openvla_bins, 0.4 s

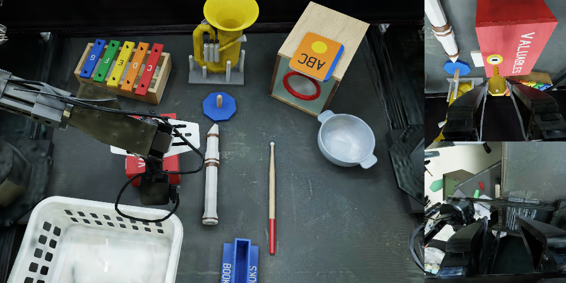R 345 183 460, 0 66 75, -4 -75 66, 41. L -97 -16 728, -2 -2 100, -100 6 -2, 27. Camera 770, -1 -45 -89

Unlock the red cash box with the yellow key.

128 128 128 128 128 128 177 129 129 133 129 130 127 0
